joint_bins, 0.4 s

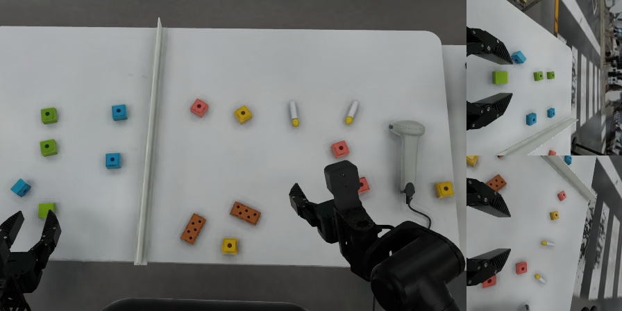R joints 5 -34 12 -127 -43 54 -20, 394 -181 119, 63 21 -75, 31 -95 -1, 61. L joints 34 20 15 -113 24 12 -2, 325 391 83, 84 5 -55, 6 -100 -1, 56. Camera 116 -23 1155, 31 1 -95, 2 -100 0

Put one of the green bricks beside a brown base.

128 121 129 132 131 121 137 156 129 128 122 145 129 102 128 144
